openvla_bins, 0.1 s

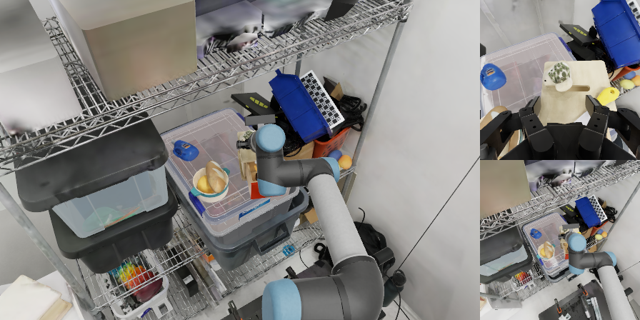R 50 -53 1259, -11 2 99, 99 -10 11, 68. Camera 1318, 1 -67 -74

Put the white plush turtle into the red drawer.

127 126 129 134 128 128 224
